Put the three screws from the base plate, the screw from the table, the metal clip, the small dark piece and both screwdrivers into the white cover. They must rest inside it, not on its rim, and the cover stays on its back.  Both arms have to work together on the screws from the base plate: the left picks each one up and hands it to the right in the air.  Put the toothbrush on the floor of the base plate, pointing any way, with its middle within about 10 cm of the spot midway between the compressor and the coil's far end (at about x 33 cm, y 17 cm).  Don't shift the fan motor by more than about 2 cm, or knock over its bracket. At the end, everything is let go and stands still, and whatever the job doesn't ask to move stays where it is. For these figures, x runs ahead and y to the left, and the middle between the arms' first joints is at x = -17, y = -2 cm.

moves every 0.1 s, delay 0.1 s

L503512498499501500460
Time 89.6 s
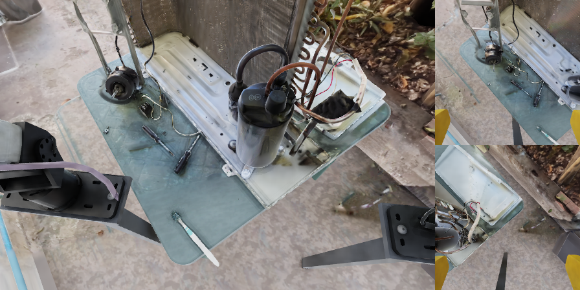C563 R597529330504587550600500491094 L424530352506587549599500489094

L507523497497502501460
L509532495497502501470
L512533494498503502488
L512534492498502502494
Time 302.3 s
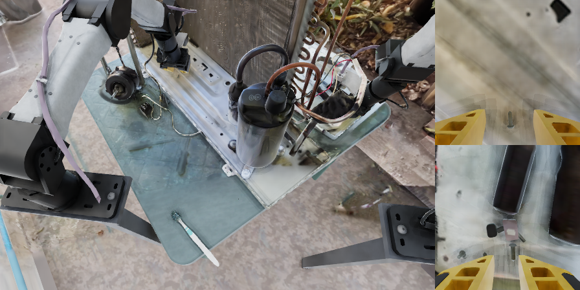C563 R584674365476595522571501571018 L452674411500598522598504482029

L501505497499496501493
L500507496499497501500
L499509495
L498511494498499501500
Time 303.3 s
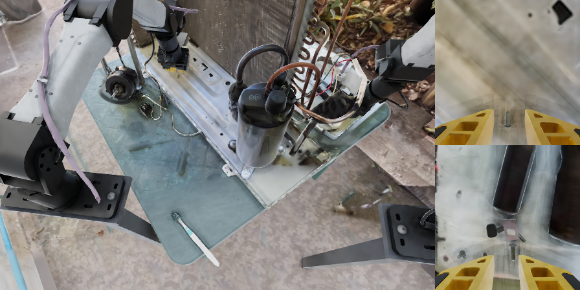C563 R584674365476595522571501571018 L452674411498598522599505486023

L498512493
L500505498
L500504498
L499504497
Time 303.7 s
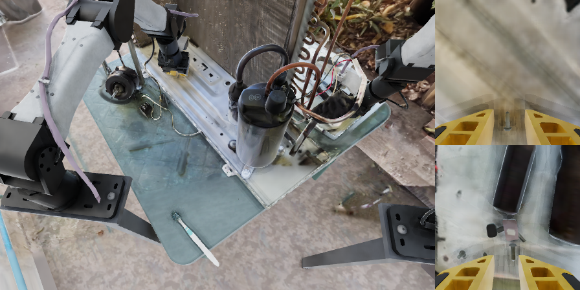C563 R584674365476595522571501571018 L452676410498598521599505486023

L499504496
L499503497
L499503497
L499503497
L499503497
L499503497
L499503497
L499503497499500500495
L499503497499500501495
L499503497499500501495
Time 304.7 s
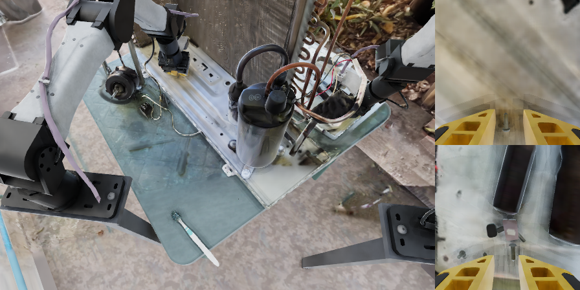C563 R584674365476595522571501571018 L452676410499598520599504486019

L497503497499500501495
L497503497499500502495
L496503497499500502495
L496502498499500502495
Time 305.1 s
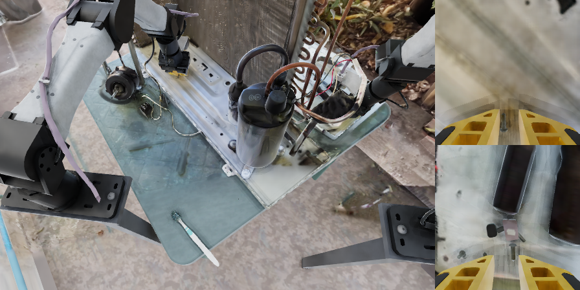C563 R584674365476595522571501571018 L453676410500598520599503486012

L496502497499500502495
L496503497500500502495
L496502497
L496503497
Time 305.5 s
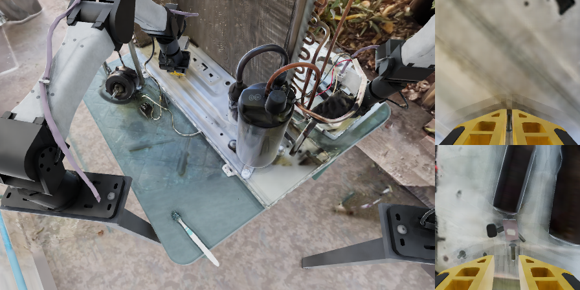C563 R584674365476595522571501571018 L453676410500598520599503486003

L496503497
L496503497
L496503497499499502509
L496503497
L496502497
L496502497
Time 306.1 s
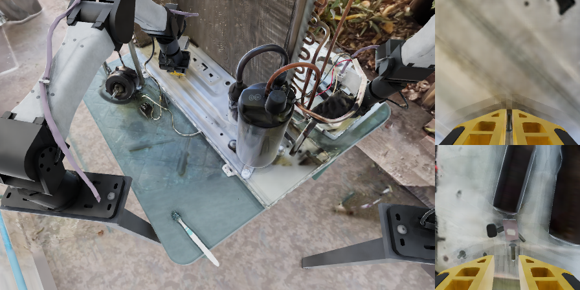C563 R584674365476595522571501571018 L453676410500598520599503486003

L497503497
L496502497
L496503497
L496502497
L496502495
L496501493
L495502488498500502500
L494502484496500502500
L493502480494499503500
L493502479492499503500
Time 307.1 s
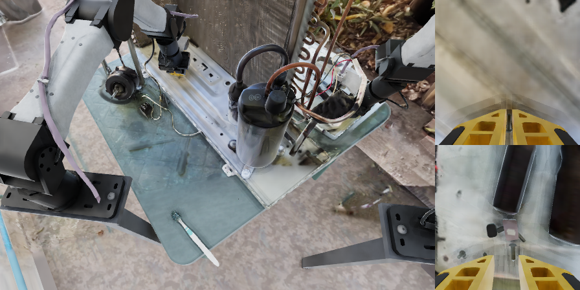C563 R584674365476595522571501571018 L452676409500598521599503486003

L493502477491499502500
L493502475489499502500
L494502475488499502500
L496502477489500501500
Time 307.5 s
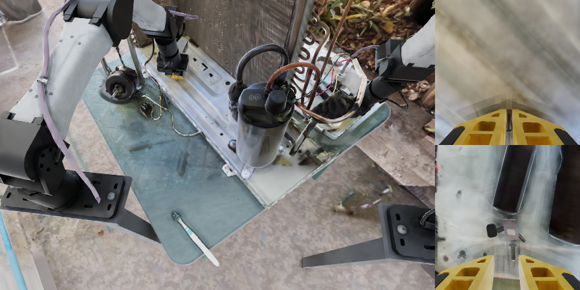C563 R584674365476595522571501571018 L451676404497599513599505486003

L498502482492500501500
L500500500500500500500
L500500500500500500500
hold
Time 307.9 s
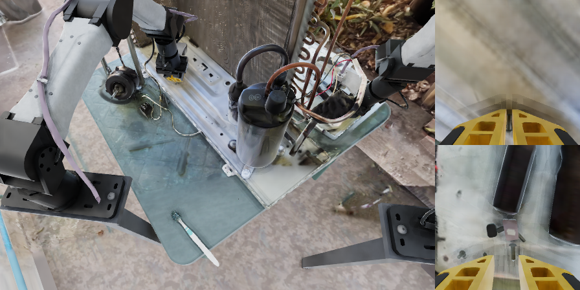C563 R584674365476595522571501571018 L450676402496599510599505485003

hold
L501496503
L501492506502500500500
L502488510503500499500
L502485511503500499500
L503484512504500499500
L504482514504500499500
L503482513504500499500
L503482514504500499500
L503482513504500499500
L504482514504500499500
L503482513504500499500
L503482514504500499500
L503482513504500499500
L504483513504500499500
L504483513504500499500
L504484514504500498500
L503486512503500499500
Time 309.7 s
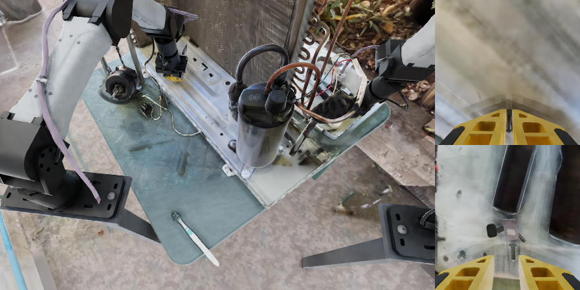C563 R584674365476595522571501571018 L450675403496599511599506486003

L503491507
L502497503
hold
hold
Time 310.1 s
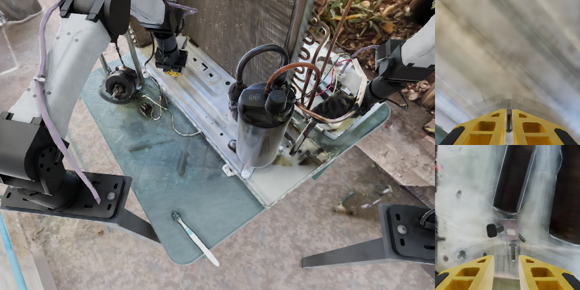C563 R584674365476595522571501571018 L451672405496599513599506486003

L501500502
L501500503
L501500502
hold
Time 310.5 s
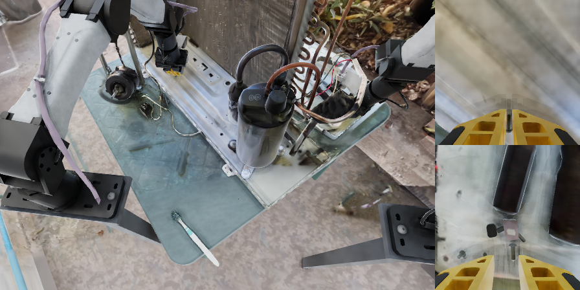C563 R584674365476595522571501571018 L451671406496599514599506486003

L500503498
L500503498
L500503498
L500502498
L500502498
L500502498
R500488501 L502492505502500499500
R501476502 L503482513504500498500
R507462502501503501500 L503476511504500498500
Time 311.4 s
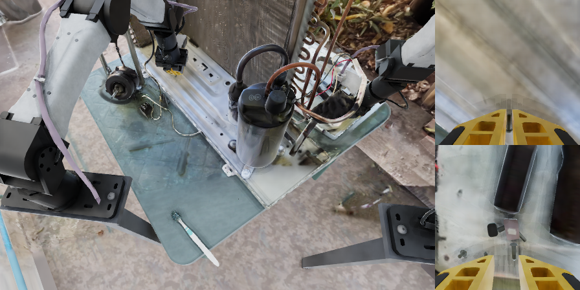C563 R584674364476595520571503571018 L451671406496599514599506486003

R514449508504505502500 L503470510504500499500
R518442513507507503500 L503467507503500499500
R516454512506507502500 L502475504
R522454502506512505508 L502467494
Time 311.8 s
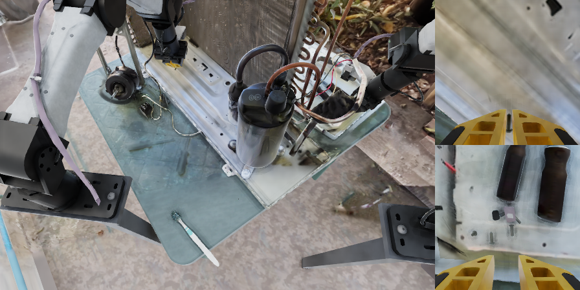C563 R588661364476594524574502567018 L452663410497598518599505486003

R528451492506517508508 L503457484
R530441488507522511500 L507448478499497493500
R528433494510525511500 L514443479501495487500
R513431495510524513500 L521448473501493481500
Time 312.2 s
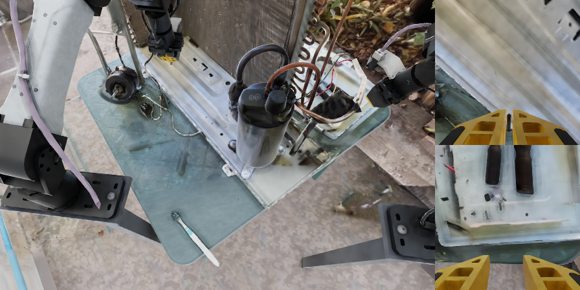C563 R596650359474592530584506555025 L451652404498599516599504487003

R502434491508523515500 L525455466500492479500
R491439487505520519500 L527461458497492477500
R487442486503519522500 L529463456496491477500
R480443484502518525500 L532462457497491476500
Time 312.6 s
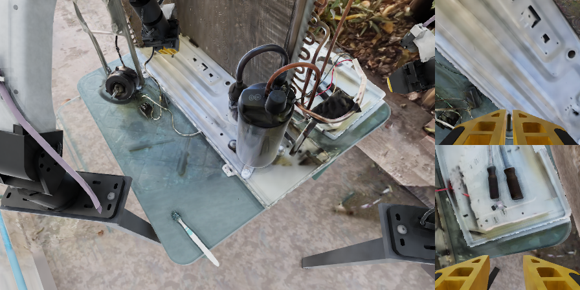C563 R597629354469585543593517534025 L457636393518597518598483497003

R474443483502518526500 L534460458497492476500
R465442481502517526500 L535459456497492475500
R460441479501517527500 L534460456496492475500
R454442478500517527500 L533461455495492475500
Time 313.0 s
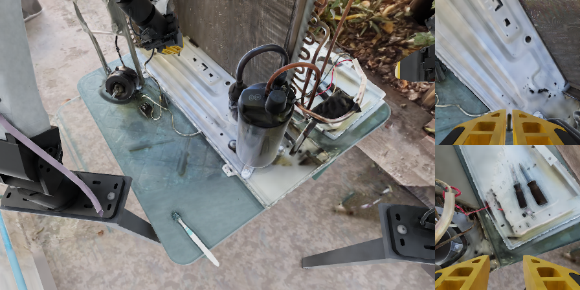C563 R589612347459576551591537518025 L465623381537590522592461505003

R448443478500517528500 L533462455495492476500
R443446477499516528500 L533462454495493476500
R443449477498517529500 L533462453494493476500
R442452478497517529500 L532462453493493476500
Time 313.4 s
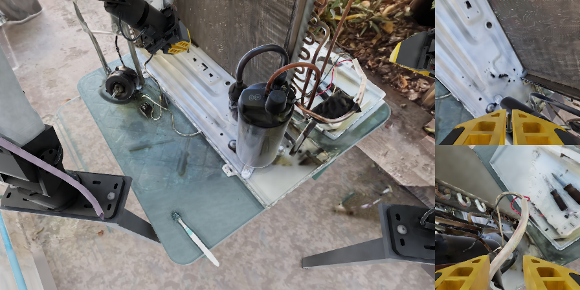C563 R572594340451563560582557508025 L475609370555579527580441511003

R442456477495518529500 L531463452492492476500
R446463479492518529500 L530464452492492476500
R452468481489518529500 L530465451491492477500
R462477486487516527500 L526470454490493479500
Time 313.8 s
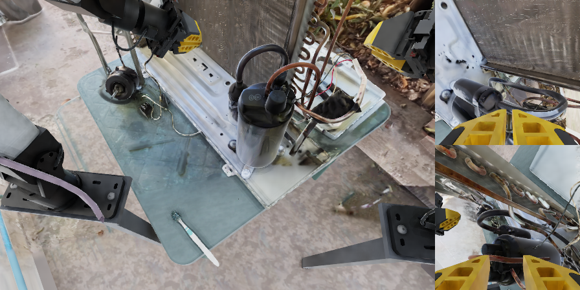C563 R554580334442550564567574503025 L483597360568566532565425515003

R470483489486514525500 L523474458490494481500
R478489492487511521500 L518481465490494485500
R477489492489510520500 L517483466490494486500
R473487492490508520500 L517482467491494486500
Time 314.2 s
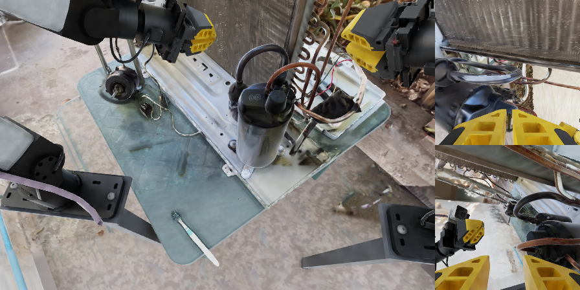C563 R542573330436543564548587490025 L492585349579551534547414520003

R475488492491507518500 L514484471492493487500
R475489492490508518500 L514484472492492488500
R473488492490508519500 L514484473493491488500
R475489493491508518500 L512486476494492489500
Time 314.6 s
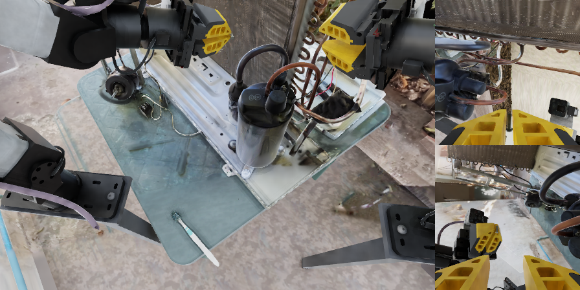C563 R529567326429533562529594483025 L500575338586537535530408524003

R478493495490508517500 L510488479494491489500
R481497497490508515500 L508492483494491491500
R483498497491507513500 L507494484494492492500
R487499498492507511500 L504496488495492494500
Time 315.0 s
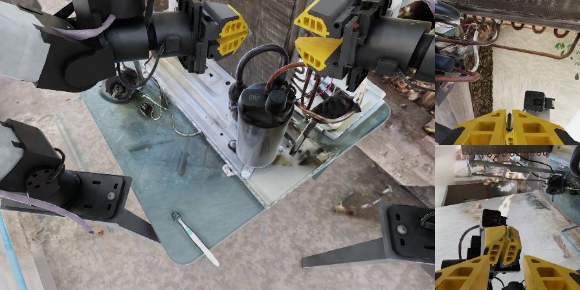C563 R521564325426526561515596477025 L505568332588528538518405527003

R491498499494506509500 L502498491496493495500
R493498500495506507500 L501500493497494496500
R494498500496505506500 L500502494497495497500
R494496500497505506500 L499503493497496498500
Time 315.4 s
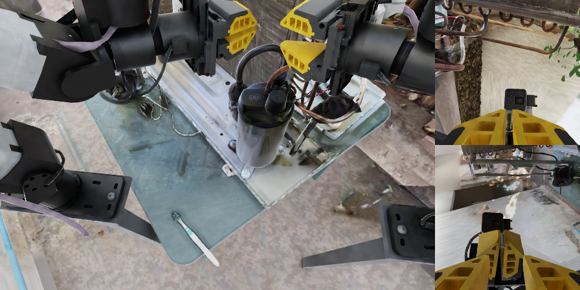C563 R516564323425524562507595470025 L508564329588523542510405530003

R494494501498504506500 L499503493498497498500
R494493501499504506500 L500502493499497498500
R494493501499504506500 L500503493499497498500
R496493500499503505500 L499505494498497499500
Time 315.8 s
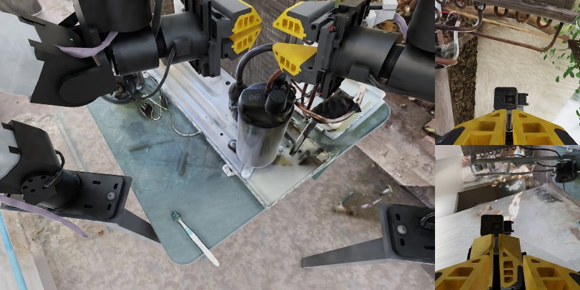C563 R513563323425522562502595468025 L509562328588520543506405531003

R499494501500503504500 L497507496
R500493502501503503500 L496508498
R500494501501503502500 L497508497
R500495501500502502500 L497508497
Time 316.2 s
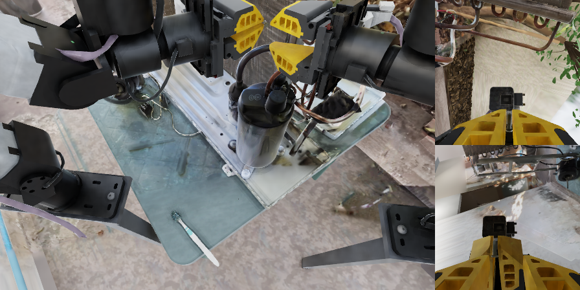C563 R513563323425522563500595468025 L509562327587519545505405532003

R500495501500502502500 L498506497
R500495501 L498504499
R500495501
R500495501
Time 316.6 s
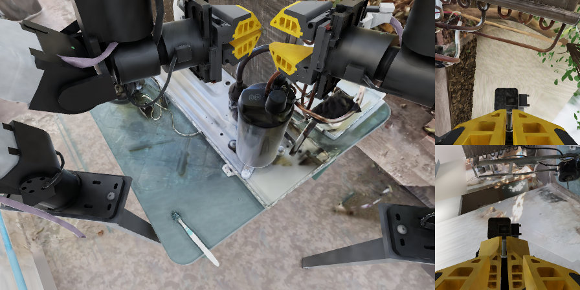C563 R513563323426522564499594467025 L508564327587520545505406532003

R500495500
R500495500
R499495500
R499497500
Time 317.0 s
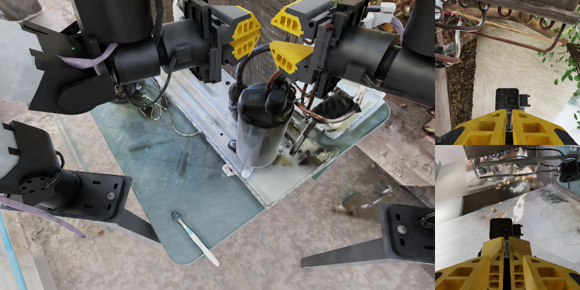C563 R513562323426521564499595467025 L508564327587520545505406532003

R499497500
R499498500
R499498500
R500498501
R500498501
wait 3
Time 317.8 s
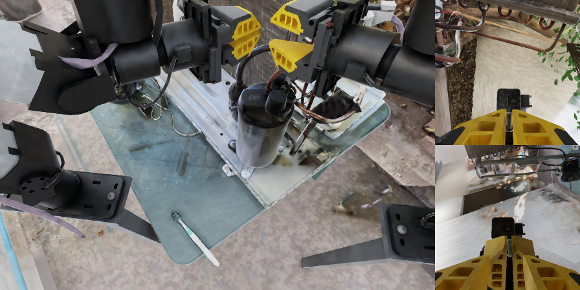C563 R513562323426521564498595468025 L508564327587520545505406532003

hold
R497501502
R495502504
R493505505
R494509504
R494509504
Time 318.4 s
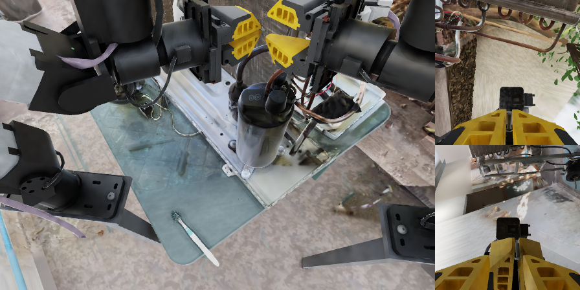C563 R512561324426519565497595469025 L508564327587520545505406532003

R493508504
R493508503
R495507502
R498506501
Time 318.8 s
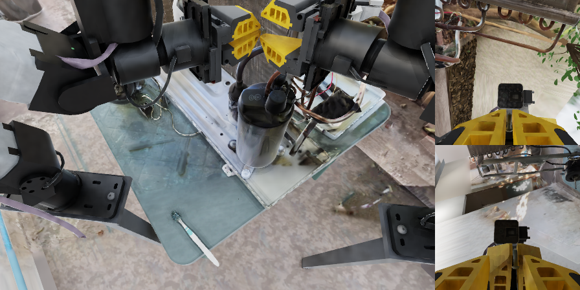C563 R510561326426519564497595469025 L508564327587520545505406532003

R499506500
R499506500
R499507500
R499506500
R500504500500500499495
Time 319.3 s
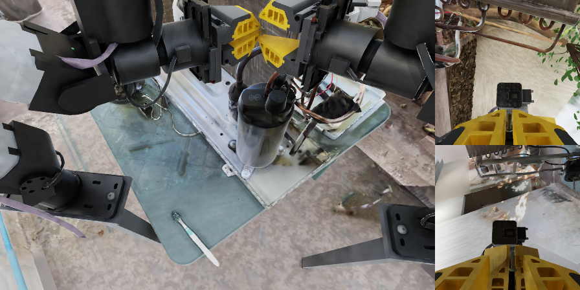C563 R509563326426520564498595468025 L508564327587520545505406532003

R500502500500500500495
R500502500500500500495
R500502499500500500495
R501502499500500500495
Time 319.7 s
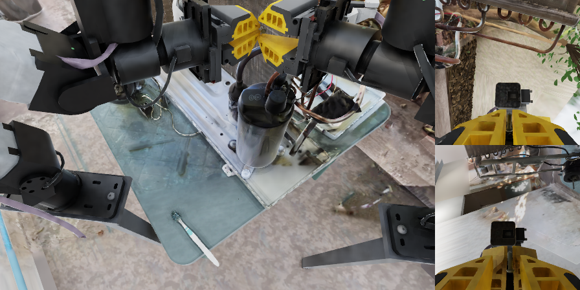C563 R509563326426520564498595468019 L508564327587520546505405532003

R501502499500500500495
R501502499499500499495
R501502499499500499495
R501502499500500499495 L501501498
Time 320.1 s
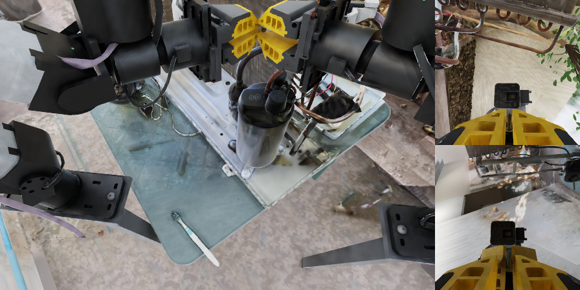C563 R509563326426520564498595468011 L508563327586520546505405532003

R501501499500500500495
R501500500500500500495
R501500500500500500495 L501502498
R501500500500500500495 L501501498
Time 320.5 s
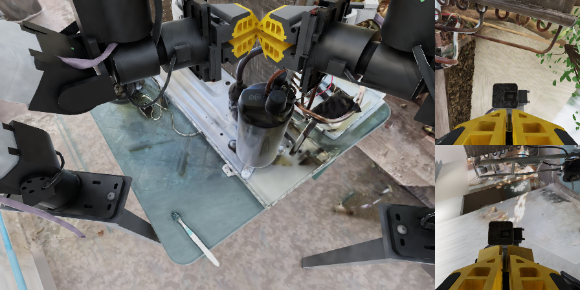C563 R509563326426520564498595468005 L508563327586519546504405532003

R501500500500500500495 L501502498
R501500500500500500509 L501501499
L501501499
L501501499
hold
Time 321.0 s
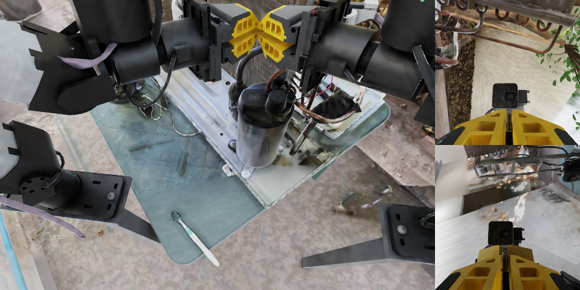C563 R509563326426520564498595468005 L508563327587520546504405532003

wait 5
L501500500500501500514
L500500500500501500514
L500499500501500499507
L500498501
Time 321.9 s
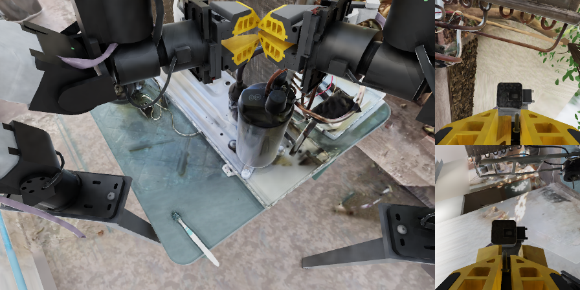C563 R509562326426520564498595468005 L508564327587521545506406533016

L500498501
L500498501
R505500495 L489498495
R512499490 L479498489
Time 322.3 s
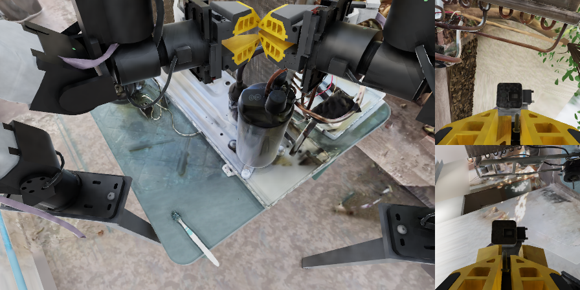C563 R509562326426520564498595468005 L508564326587521545506406533016

R525499488501498498500 L478504484505505502500
R535502489502496495500 L483510484509509504500
R538508499503493491500 L491522484513514507520
R534511505505489488500 L496528485515516508520
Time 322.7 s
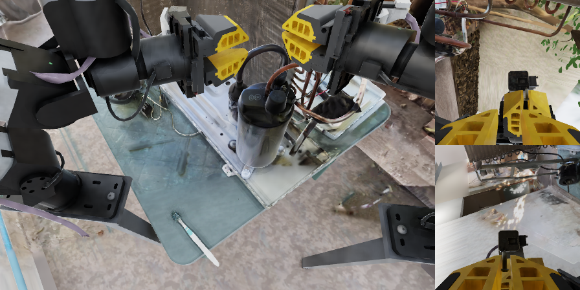C563 R519562324427522565500595468005 L503566320591520537509404528022

R530516507506485486500 L500530486517517509509
R527516505506482486500 L501534485516518510500
R524513505508480486500 L500533485517518509500
R522507507509479487500 L500532485517518509500
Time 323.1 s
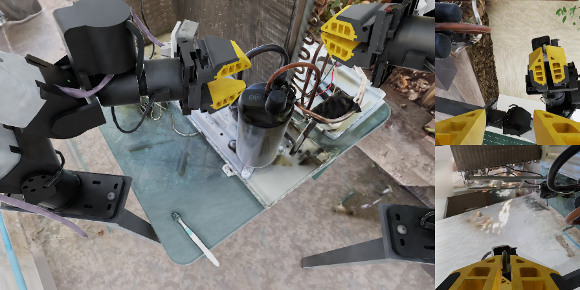C563 R535570329428534560516593467005 L504576313595523519521403508036

R521501510512478488500 L499532485518519509500
R521500512514479488500 L499531486518519508500
R522502513515479487500 L498529487519519507500
R523503514515480487500 L498528487519519507500
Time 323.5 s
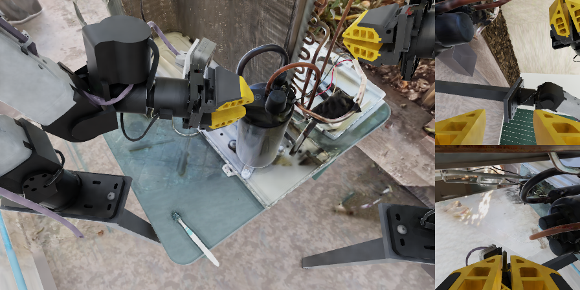C563 R544575333424542550530591470005 L504586308595530504530405491036

R524504516517480487500 L499525489520519505500
R524505518518481487500 L501523491520519505500
R526508520518482487500 L502522494520518505500
R528511522517482486500 L503519495521518503500
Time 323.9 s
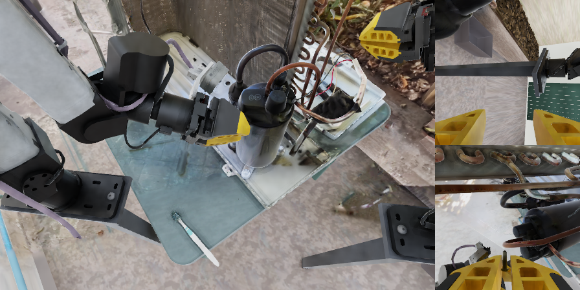C563 R553580337423549541545587479005 L503597301591539487535411471036

R521507517515486490500 L504512499517513501500
R521509518516486490500 L503514498517514501500
R523513518513486489500 L503517497517515503500
R519511516511489491500 L503513500514512502500
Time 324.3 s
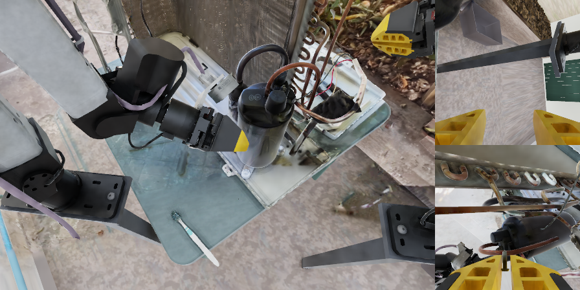C563 R561585342424554535555583492005 L502603299586546478532417454036

R521515517511489490500 L504513498516513501500
R524519518510489489500 L504516495517516502500
R521516516508491491500 L503515497514513502500
R521520515508490490500 L502515497516514502500
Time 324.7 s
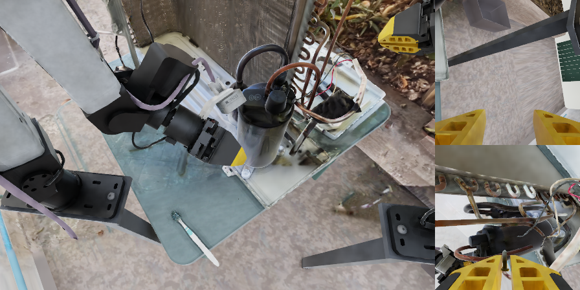C563 R568590346426559532563578503005 L501609296580553471529424441036

R523522517508489488500 L502518496517516503500
R519519515507491491500 L503514498514512502500
R520523513506491490500 L502516500516513502500
R521526515506490489500 L500520499517515504500
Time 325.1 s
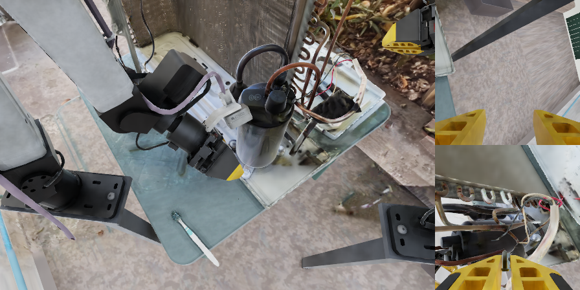C563 R574597351429565528570570514005 L500614292572559463520432429036

R525532518506489487500 L498527496520518506500
R525536516506488486500 L497530495522519505500
R523537515506488486500 L496532496522519505500
R522538515506488486500 L493534496522519506500
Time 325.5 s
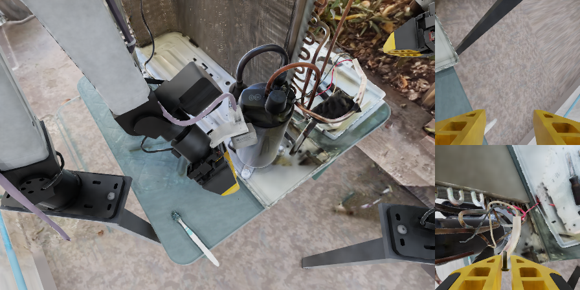C563 R580606356435571525576561524005 L498622288561568459510442419036

R521538516506488485500 L491535496522520506500
R520539515506488485500 L490534496522520506500
R517539514506487485500 L489534497522520507500
R514540512505487486500 L488533498522520507500
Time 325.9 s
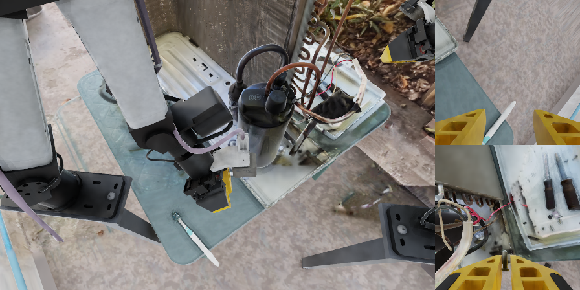C563 R586618360443579523580548536005 L494632283547578458494456410036

R512542511505487486500 L487533499522519507500
R510544511505487486500 L485533499522519507500
R505545510504487486500 L484532500522519508500
R500546508504487486500 L485531501522519507500
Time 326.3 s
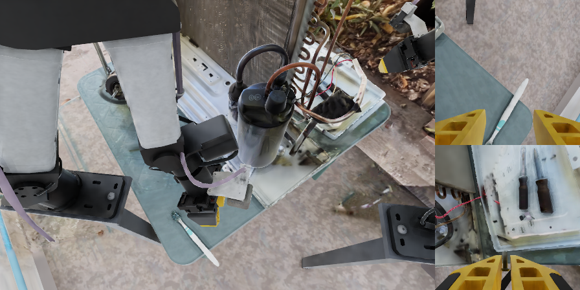C563 R591631364453585523582533547005 L488641279531587463476469408036

R497546507503487486500 L486529502522519506500
R496546505503487486500 L483529502521519506500
R494548504503487486500 L483528503521519506500
R493548503503487486500 L482528503522519506500
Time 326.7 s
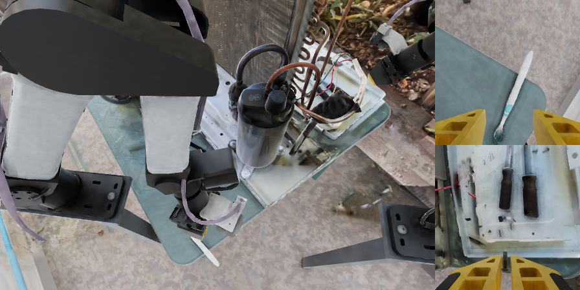C563 R591644367463590523580518558005 L481650275516594471457481412036

R491549501502488486500 L483527504522519505500
R491550500501488487500 L484526505521519505500
R494537499500491491500 L491518509517513503500
R496535498499494494500 L494518510516511502500
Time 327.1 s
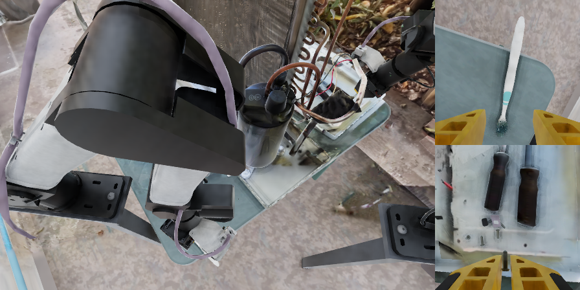C563 R589658368473593523574505567005 L473658272504599484440489421036

R498532500500496496500 L496519510515510501500
R496533501500497498500 L494520508514510502500
R494526497498497499500 L496514509511506501500
R494521497 L501513510509503499500
